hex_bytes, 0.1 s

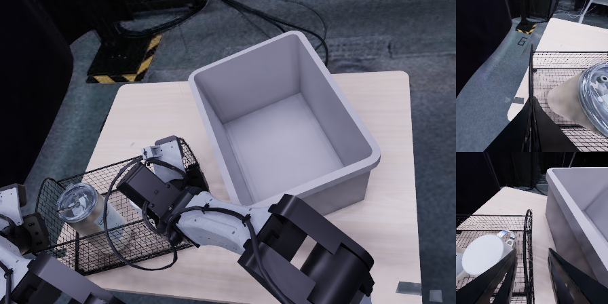R -276 709 482, -14 56 82, 98 -3 19, 48. L -589 716 414, -13 70 70, 98 0 18, 3. Camera 868, -21 79 58, 97 25 0

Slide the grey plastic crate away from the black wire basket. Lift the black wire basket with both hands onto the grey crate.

80080080080080080081E800800800800800800FFF
